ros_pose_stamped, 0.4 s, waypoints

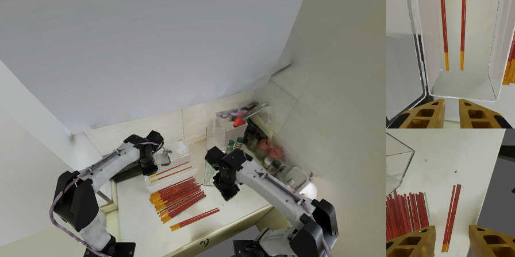R 188 -163 165, -1 0 -100, -86 -51 1, 29. L 314 172 127, 11 7 -99, -91 -38 -13, 12. Camera -63 -41 840, 67 0 -74, -1 -100 -1
right_pose: {position: {x: 0.1881, y: -0.1627, z: 0.1647}, orientation: {x: 0.868, y: -0.496, z: -0.006, w: 0.005}}
right_gripper: {position: 0.0293}
left_pose: {position: {x: 0.3138, y: 0.1718, z: 0.1272}, orientation: {x: -0.831, y: 0.552, z: -0.027, w: 0.062}}
left_gripper: {position: 0.0123}

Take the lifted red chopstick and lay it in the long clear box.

right_pose: {position: {x: 0.1886, y: -0.1619, z: 0.1649}, orientation: {x: 0.867, y: -0.499, z: -0.003, w: 0.004}}
right_gripper: {position: 0.0304}
left_pose: {position: {x: 0.3150, y: 0.1690, z: 0.1376}, orientation: {x: -0.832, y: 0.550, z: -0.039, w: 0.062}}
left_gripper: {position: 0.0122}
